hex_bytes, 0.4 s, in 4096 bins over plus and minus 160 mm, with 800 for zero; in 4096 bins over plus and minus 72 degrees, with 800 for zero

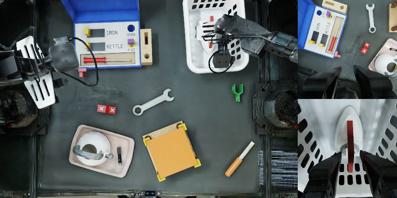R 213 787 270, -1 96 27, -100 0 -6, 35. L -225 576 82, 24 97 9, 34 0 -94, 21. Camera 857, -1 100 4, 100 1 0

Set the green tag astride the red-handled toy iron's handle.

8357D65138038117FE708800800800800800800AD7
